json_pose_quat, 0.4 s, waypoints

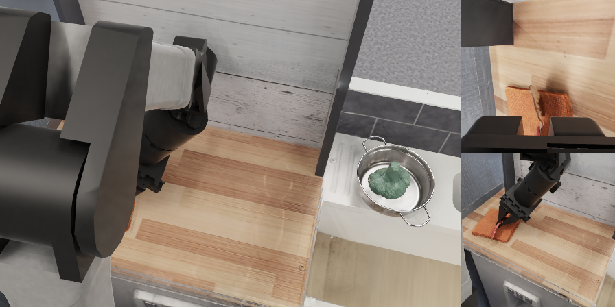R 270 119 22, 0 59 -81, 3 -81 -59, 3. Camera -12 -128 603, 55 14 -82, 25 -97 0
{"arm": {"position": [0.270, 0.119, 0.022], "rotation": [0.311, -0.950, -0.016, -0.004], "gripper": 0.003}}

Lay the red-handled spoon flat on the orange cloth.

{"arm": {"position": [0.271, 0.118, 0.025], "rotation": [0.307, -0.951, -0.017, -0.010], "gripper": 0.000}}
